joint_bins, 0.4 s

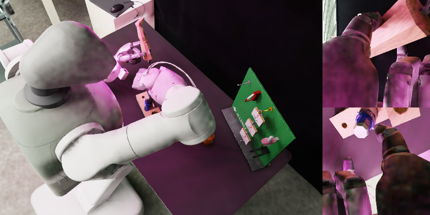R joints 125 -24 -47 110 -123 -13 16, 353 9 190, 33 5 -94, 8 -100 -2, 54, tips -55 -64 201, -51 -130 201, -26 -78 97, -6 -81 91, 13 -87 80. L joints 0 -20 79 96 -69 -10 21, 472 163 242, 48 -83 29, 88 45 -18, 37, tips -52 75 194, -53 124 195, -28 80 95, -8 83 91, 11 89 81. Camera -20 -527 1156, 33 39 -86, 77 -64 0

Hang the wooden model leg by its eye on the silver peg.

137 124 132 129 135 128 137 156 128 128 128 128 128 128 128 128 128 128 128 128 128 128 128 128 128 128 128 128 128 128 0 128 128 128 128 128 128 128 128 128 128 128 128 128 128 128
